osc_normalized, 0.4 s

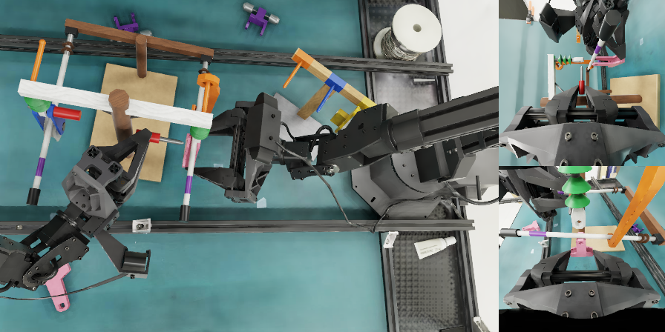R 2 -77 89, 11 88 -47, 99 -14 -1, 53. L -9 6 170, 77 -63 -9, -10 2 -99, 12. Camera -171 -3 758, 22 -22 -95, -3 -97 22

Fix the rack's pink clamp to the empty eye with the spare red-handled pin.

[-0.004, -0.001, 0.055, 0.000, 0.000, 0.000, -0.01, 0.022, -0.011, 0.001, 0.000, 0.000, 0.000, 1.00]
